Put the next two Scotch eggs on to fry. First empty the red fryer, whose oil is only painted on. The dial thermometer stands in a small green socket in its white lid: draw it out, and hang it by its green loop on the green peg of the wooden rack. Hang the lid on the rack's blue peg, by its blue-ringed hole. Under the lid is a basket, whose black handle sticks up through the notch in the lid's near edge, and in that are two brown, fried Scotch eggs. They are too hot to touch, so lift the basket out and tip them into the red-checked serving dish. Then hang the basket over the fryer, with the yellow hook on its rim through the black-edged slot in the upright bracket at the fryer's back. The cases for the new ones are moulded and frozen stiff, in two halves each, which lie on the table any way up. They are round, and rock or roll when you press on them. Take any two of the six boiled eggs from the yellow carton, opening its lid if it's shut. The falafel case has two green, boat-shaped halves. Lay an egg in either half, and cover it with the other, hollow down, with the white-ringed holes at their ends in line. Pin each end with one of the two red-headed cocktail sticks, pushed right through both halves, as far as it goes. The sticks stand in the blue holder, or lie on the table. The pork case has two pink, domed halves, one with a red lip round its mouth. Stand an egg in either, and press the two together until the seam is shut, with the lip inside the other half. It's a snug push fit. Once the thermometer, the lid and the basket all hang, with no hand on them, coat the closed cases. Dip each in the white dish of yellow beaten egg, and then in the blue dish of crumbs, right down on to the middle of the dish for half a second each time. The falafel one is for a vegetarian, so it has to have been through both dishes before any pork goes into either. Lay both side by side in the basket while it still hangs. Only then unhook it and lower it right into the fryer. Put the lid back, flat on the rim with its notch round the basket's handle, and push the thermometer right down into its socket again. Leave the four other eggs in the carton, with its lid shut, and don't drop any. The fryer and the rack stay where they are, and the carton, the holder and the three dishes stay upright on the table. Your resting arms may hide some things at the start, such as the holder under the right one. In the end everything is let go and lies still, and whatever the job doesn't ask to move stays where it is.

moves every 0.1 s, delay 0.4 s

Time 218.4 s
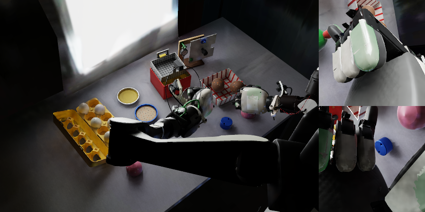C551 R583727438506594533598500482079 L518720430470586542584503554054

L499519488491498500500
L499519488491498500500
L499519488491498500500
L500511491494498499500
L500504495497498499500
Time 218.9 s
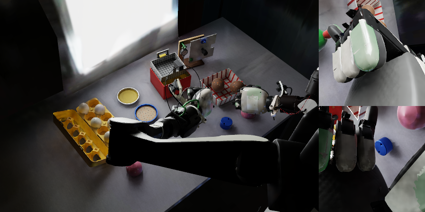C551 R583727438506594533598500482079 L518720430470586542584503554054

L501499498498499499500
L502494502500500499500
L509493496495501499500
L517493490490503499500
L520502480481499502500
L517510475474494507500
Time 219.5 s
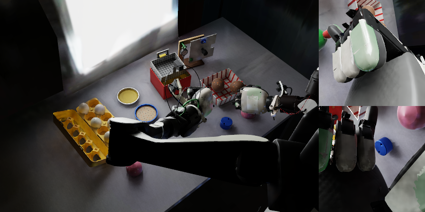C551 R583727438506594533598500482079 L518720430470587540583503555054

L508505477477487507500
L499494485486484509500
L491479500499480508505
L488472508505474505505
L489467515511474501500
